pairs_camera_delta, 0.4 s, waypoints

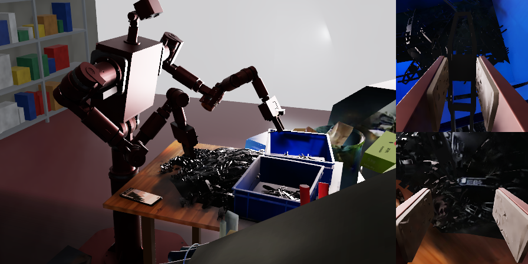R -35 96 1935, 23 87 43, 50 28 -82, 46. L 372 -16 2016, 46 89 5, -42 26 -87, 19. Camera 872, 0 -94 -34

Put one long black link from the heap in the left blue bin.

R: position x=-62 y=+0 z=+84 rotation rx=-2.1 ry=-16.2 rz=-1.5 grip=-2 | L: position x=+56 y=+53 z=+13 rotation rx=-2.1 ry=-11.4 rz=-2.5 grip=-19
